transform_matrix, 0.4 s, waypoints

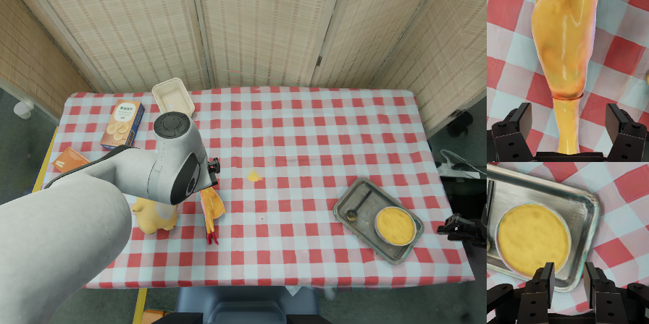R 341 -526 171, 9 17 -98, -46 -87 -19, 25. L 498 135 107, -1 0 -100, -38 93 1, 60. Camera 246 -14 864, 38 2 -92, 2 -100 -2
right matrix: 0.883 -0.461 0.089 0.341 -0.470 -0.866 0.172 -0.526 -0.002 -0.194 -0.981 0.171; gripper: 0.025
left matrix: -0.926 -0.377 -0.006 0.498 -0.377 0.926 0.003 0.135 0.004 0.005 -1.000 0.107; gripper: 0.060

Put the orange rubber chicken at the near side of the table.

right matrix: 0.883 -0.461 0.089 0.340 -0.470 -0.866 0.173 -0.526 -0.003 -0.194 -0.981 0.171
left matrix: -0.927 -0.375 -0.003 0.498 -0.375 0.927 0.001 0.134 0.003 0.002 -1.000 0.041
